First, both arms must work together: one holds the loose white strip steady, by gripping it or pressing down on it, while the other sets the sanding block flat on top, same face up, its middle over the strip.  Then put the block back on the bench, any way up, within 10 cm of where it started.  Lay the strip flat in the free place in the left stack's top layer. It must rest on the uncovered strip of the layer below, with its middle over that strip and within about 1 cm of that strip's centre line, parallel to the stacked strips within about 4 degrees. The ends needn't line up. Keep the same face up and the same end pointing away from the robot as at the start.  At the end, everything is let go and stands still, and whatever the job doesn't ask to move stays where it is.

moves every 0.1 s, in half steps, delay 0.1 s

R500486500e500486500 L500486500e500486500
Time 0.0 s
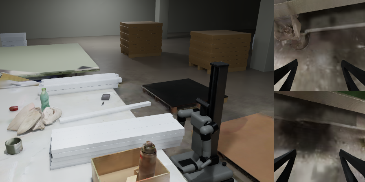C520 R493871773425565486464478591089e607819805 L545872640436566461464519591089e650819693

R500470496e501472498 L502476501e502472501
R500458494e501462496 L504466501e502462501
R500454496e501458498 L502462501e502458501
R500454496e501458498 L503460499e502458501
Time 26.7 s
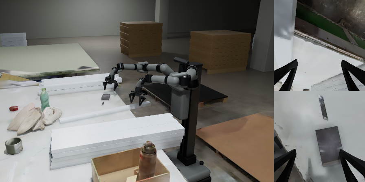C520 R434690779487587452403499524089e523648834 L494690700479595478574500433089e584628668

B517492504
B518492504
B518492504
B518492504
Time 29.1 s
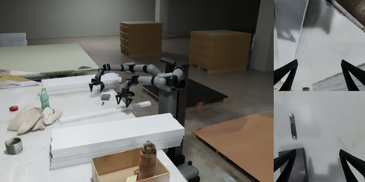C520 R404690768490587451402499519089e490648828 L468690692481595477577500436089e560628664

B518492504
B518492504
B518492504
B517492504
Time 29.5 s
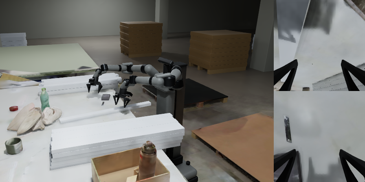C520 R399690766490587451402499518089e484648826 L464690691481595477578500437089e556628663

B517492504
B517492504
B517493504
B518493504
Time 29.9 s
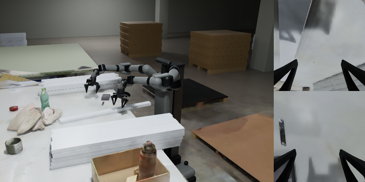C520 R394690764491587451401499517089e479648825 L460690689481595477578500438089e552628663

B513494503
B508496502
hold
hold
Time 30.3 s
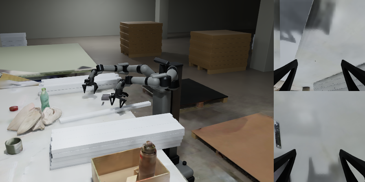C520 R391690762491587451401499517089e476647825 L457690688481595477578500438089e549629662

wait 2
R519502511497498501500 L491502506500508500500
R537504524495496501500 L483506513501514498500
R560518555494494499500 L465512528500524500500
R576520574493492500500 L453518542500532500500
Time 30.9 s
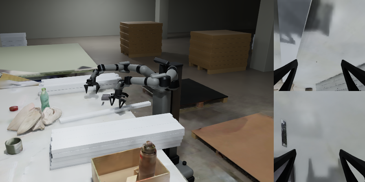C520 R400691764495583445401501511089e483640829 L455692689480595478573499431089e546630663

R585524587495494501500 L449518549502536501500
R589522589497494501500 L449518549502536501500e448518524
R576514575496494500500 L457516540502530501500e453516523
R560500555493494503500 L465510535502526501500
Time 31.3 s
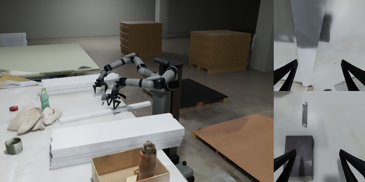C520 R418697780499580441400502504089e497622834 L445696697476596483554499416089e537634666

R539494536495496504500 L473508528502518501500
R530496523 L479506520500512500500
R515498509 L487502513500508500500
R504496500 L493498508
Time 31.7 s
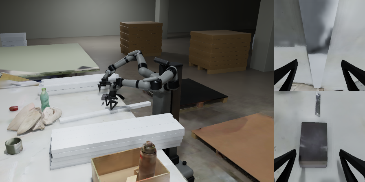C520 R424697786499579439400501502089e503617834 L442698701475596486545499411089e532636669

R499494497 L495496504
R499494497 L496496502
R497494498 L496496502
R498496499 L498498503
R498496499 L498498503
R499496497 L496498502
R499496497 L496498502
R498494499 L496498502
R499496497 L496498502
R499496497 L496498502
R498496499 L497498505
R499494497 L498498503
R499496497 L498496503
R499496497 L496496502
R498496499 L498496503
R499496497 L498498503
R499496497 L498498503
R499496497 L498498503
R499496497 L498498503
R499496497 L498496503
R498496499 L499496502
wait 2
R507508485 L497512498502502501500
R511516470499504502500 L493524496
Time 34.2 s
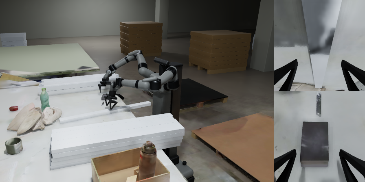C520 R424697784498579439400499502089e504616834 L441698701473595486544500410089e532637669

R513514475 L498522496500502500500
R508522491 L498518499
R500526496 L499518502
R501530498 L499520502
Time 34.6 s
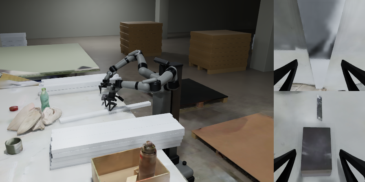C520 R425699781495579438400497504089e503617834 L439701701472595487544500410089e531639669

R505524499 L500514500
R504522500 L500510500
R502520501 L500510500
R503524499 L503514499
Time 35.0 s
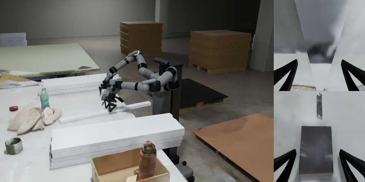C520 R426702780496579438400498504089e502618834 L439703701472595487543500410089e531640669

R502524501 L501516498
R502524501 L501514498
R503522502 L500510500
R504514500499500497465 L500506500500500500460
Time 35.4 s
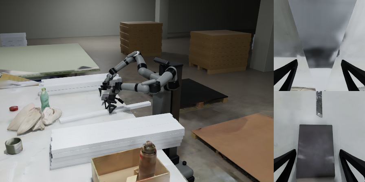C520 R425705780496579439400498504089e501619834 L439706701473595487543500410089e530641668

R503508502499500497465 L500502500500500500460
R502506501501500498480 L501502498500500500460
R503506499501498498489 L501502498500500500479
R503506499501498498489 L502502501501500498488
